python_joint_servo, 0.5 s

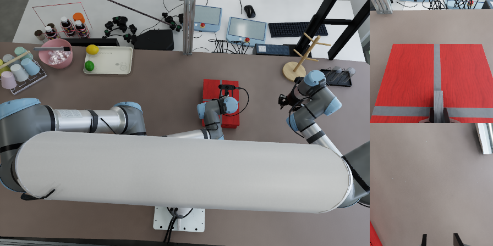R joints 66 -88 111 -91 129 59, 486 -541 204, 0 0 -100, -44 -90 0, 44. L joints -23 -175 -30 -117 -75 -74, 578 -212 92, 54 -1 -84, -2 -100 0, 15. Camera -140 -2 1443, 39 0 -92, 4 -100 2
right.servo_j([1.159, -1.537, 1.937, -1.587, 2.258, 1.021])
right.gripper.move(0.044)
left.servo_j([-0.407, -3.057, -0.532, -2.033, -1.304, -1.284])
left.gripper.move(0.015)

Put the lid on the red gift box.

left.servo_j([-0.398, -3.086, -0.427, -2.110, -1.297, -1.290])
left.gripper.move(0.000)
